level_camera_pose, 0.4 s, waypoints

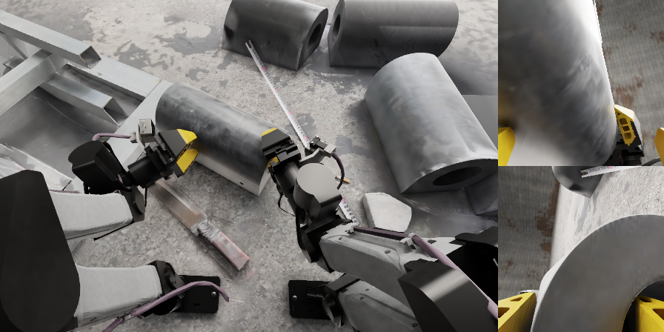R 46 430 259, -33 17 93, 26 96 -9, 60. L -138 425 248, 79 8 61, 21 -97 -15, 94. Camera 559, -1 91 42, 100 2 0
R511608315467517593526596491060 L465606312579508561521403485094

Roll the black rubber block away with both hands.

R518606319476516596526596490055 L469602313583506555523406474094
